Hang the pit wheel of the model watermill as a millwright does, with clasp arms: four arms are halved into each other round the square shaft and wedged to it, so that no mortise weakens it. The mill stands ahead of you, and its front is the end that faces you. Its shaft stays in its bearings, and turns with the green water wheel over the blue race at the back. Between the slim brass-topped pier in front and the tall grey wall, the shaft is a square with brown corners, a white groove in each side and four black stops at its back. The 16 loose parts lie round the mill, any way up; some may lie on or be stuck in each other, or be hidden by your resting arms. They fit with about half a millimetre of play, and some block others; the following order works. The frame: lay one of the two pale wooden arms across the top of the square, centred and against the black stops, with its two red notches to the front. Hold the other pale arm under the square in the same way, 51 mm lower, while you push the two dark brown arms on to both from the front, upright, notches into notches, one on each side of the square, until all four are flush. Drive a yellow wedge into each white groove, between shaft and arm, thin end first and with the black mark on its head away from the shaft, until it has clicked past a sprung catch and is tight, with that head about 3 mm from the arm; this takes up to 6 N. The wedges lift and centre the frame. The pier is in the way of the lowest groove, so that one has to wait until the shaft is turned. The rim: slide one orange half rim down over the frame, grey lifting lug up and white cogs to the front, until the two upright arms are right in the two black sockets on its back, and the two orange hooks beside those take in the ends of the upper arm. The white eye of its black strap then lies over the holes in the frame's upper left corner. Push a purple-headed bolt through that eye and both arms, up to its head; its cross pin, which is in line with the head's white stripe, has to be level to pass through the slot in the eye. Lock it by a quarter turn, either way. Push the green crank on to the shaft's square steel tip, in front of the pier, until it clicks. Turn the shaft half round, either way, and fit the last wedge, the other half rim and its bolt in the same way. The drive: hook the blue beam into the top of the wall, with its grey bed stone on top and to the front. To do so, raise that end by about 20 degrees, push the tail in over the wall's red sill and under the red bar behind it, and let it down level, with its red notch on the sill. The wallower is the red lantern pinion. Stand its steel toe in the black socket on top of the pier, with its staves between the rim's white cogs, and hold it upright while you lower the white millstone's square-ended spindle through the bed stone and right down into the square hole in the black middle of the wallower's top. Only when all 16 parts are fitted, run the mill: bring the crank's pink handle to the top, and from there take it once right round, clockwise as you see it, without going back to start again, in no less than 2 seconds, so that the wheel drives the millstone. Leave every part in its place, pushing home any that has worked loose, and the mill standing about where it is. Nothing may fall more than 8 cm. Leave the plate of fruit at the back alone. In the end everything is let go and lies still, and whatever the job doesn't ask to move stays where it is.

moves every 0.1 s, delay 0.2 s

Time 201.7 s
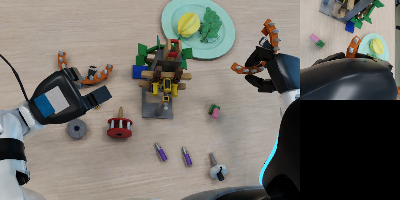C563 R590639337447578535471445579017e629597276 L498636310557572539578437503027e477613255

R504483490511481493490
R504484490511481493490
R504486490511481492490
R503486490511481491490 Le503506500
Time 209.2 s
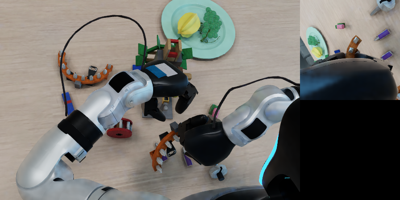C563 R558648300520579558463561430017e608598296 L539637306533584456589488545026e484618268

L503506496
L505511494500499499500
L504512494
L503510495
L503509495
L503509494
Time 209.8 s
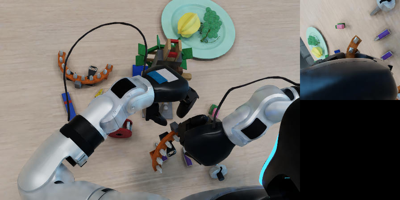C563 R558648300520579558463561430017e608598296 L540641305535583457588487546026e484620267

L503509495
L503507496
L502507496
L502508495
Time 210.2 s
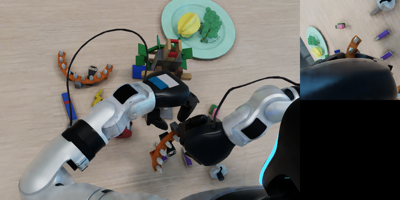C563 R558648300520579558463561430017e608598296 L541643303535583457588487546026e485621266

L502506496
L501504497
L500502498
L500502498
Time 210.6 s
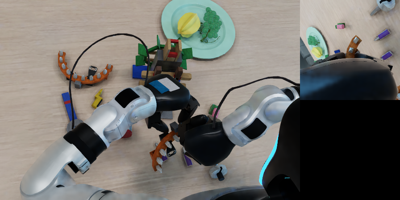C563 R558648300520579558463561430017e608598296 L542644303535583457588487546026e485621265

L500502498500500499476
L500502498500500499476
L500501498500500500486
L500500499500500500490
